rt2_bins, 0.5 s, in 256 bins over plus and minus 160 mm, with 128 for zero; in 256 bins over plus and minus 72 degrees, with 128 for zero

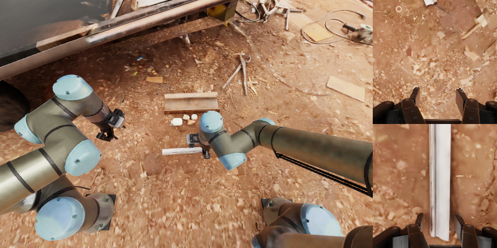R 290 -80 16, 0 -2 -100, 100 7 0, 49. L 324 319 143, 0 0 -100, -94 33 0, 56. Camera 70 4 759, 44 1 -90, 2 -100 0

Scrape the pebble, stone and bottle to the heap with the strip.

0 127 127 153 128 128 128 115 128 128 128 128 128 128 91
